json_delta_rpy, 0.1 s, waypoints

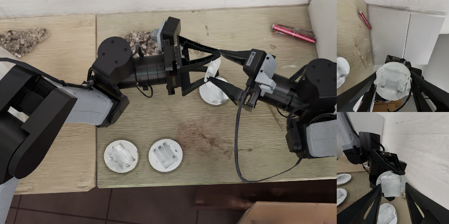R 364 -119 127, 45 89 -6, 87 -42 25, 52. L 371 -105 126, 10 -99 6, 7 7 100, 65. Camera -1 -12 839, 36 -1 -93, 0 -100 1

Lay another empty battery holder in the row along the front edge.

{"right": {"position": {"x": -1.9, "y": -17.9, "z": 5.3}, "rotation": {"roll": -6.2, "pitch": 8.1, "yaw": -4.4}, "grip": 0.53}, "left": {"position": {"x": -19.9, "y": 30.1, "z": -20.1}, "rotation": {"roll": 13.2, "pitch": -9.5, "yaw": -4.0}, "grip": 0.56}}
